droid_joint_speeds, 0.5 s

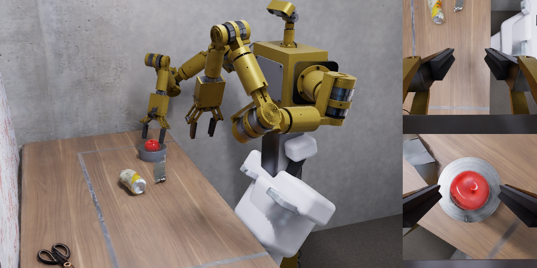R joints -49 51 76 -112 54 119 13, 461 -304 75, 25 16 -96, 57 -82 1, 90. L joints -10 60 -46 -80 -99 121 15, 430 287 315, 1 -37 -93, -100 0 -1, 53. Camera 933 1681 856, -32 -88 -34, -94 34 0

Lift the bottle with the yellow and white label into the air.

[0.46, 0.20, -0.18, 0.28, -0.01, 0.04, -0.49, 0.00, 0.00, 0.00, 0.00, 0.00, 0.00, 0.00, 0.00, 0.41]
